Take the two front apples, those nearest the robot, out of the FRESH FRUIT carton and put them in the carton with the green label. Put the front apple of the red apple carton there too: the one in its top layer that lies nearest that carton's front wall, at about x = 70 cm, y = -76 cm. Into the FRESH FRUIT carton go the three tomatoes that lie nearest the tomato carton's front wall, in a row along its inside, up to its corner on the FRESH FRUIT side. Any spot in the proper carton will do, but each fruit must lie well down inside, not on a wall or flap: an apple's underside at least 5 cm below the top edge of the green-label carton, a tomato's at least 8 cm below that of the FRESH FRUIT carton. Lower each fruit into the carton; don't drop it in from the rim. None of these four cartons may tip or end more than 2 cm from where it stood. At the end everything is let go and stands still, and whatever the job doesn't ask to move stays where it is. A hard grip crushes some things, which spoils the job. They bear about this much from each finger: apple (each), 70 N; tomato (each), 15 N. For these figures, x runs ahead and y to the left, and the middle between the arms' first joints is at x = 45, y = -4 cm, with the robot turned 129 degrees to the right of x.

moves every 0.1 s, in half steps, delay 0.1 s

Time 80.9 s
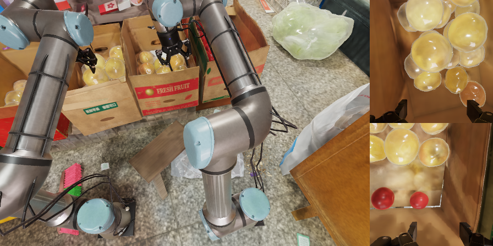C559 R495648404524597491595479525065 L398641389497600503599502510088

R511462505504506501500 L464466487
R515464506503506503500 L462470487
R519466506503506505500 L460474487
R523468505503506507500 L458478486500498500500
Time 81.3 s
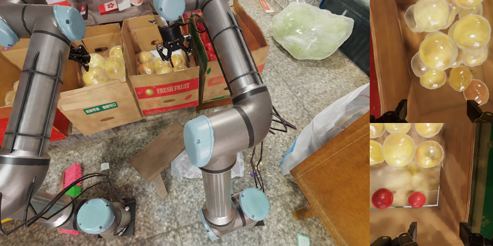C559 R497643405523597492595479522065 L394637388497600503599502510088

R525470506502506509500 L456480486
R528468504502506509500 L456480486
R528466504502506509500 L456480486
R528466504502508509500 L458480486
